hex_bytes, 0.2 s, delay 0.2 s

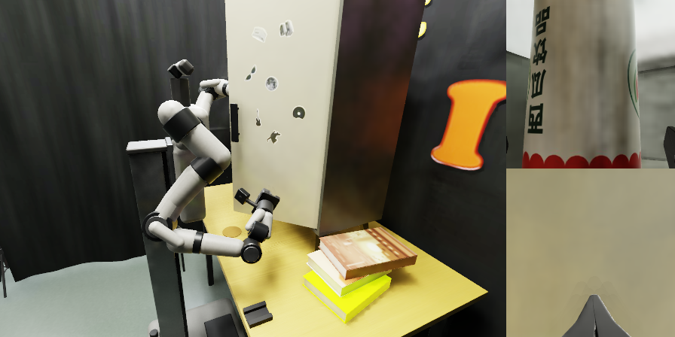R 55 401 837, 15 -14 98, 40 -90 -19, 0. L 177 220 980, 75 64 -16, 21 1 98, 89. Camera 672, 0 34 94, 100 0 0

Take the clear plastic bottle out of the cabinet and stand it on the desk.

800800800800800800FFF80E8067FF8148107F71F1
